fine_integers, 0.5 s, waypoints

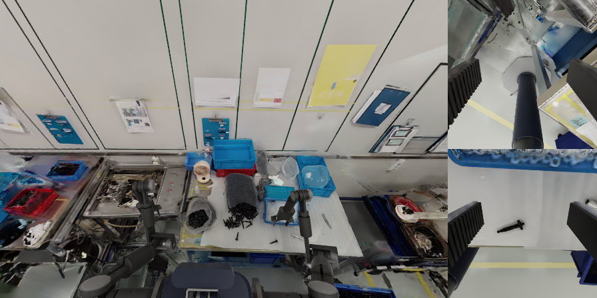R 450 -414 108, -6 2 -100, -2 -100 -2, 74. L 449 411 162, -6 -2 -100, 64 -77 -3, 74. Camera -49 -49 1315, 70 1 -71, 2 -100 1
44978,-41367,10826,-31202,303,878,7429,44916,41053,16181,-29451,-10736,956,7404

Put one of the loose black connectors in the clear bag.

44841,-41405,10279,-31002,-1454,796,7429,44889,40952,16170,-29451,-10736,956,7404
